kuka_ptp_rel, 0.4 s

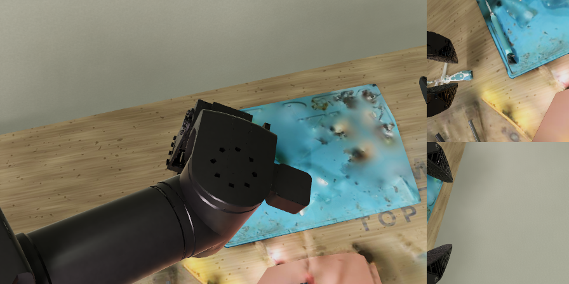R joints -4 -7 -30 -148 10 69 56, 483 -343 260, 94 24 -24, 25 -97 1, 92. L joints -85 11 -104 -86 -17 48 -87, 499 28 46, 15 25 -96, -84 55 2, 31. Camera 162 94 761, 52 -20 -83, -37 -93 0

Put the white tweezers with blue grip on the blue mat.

L: PTP_REL {A1 0.33, A2 -1.62, A3 -1.14, A4 1.48, A5 -0.98, A6 6.32, A7 -1.20}
L: GRIP(32.5)
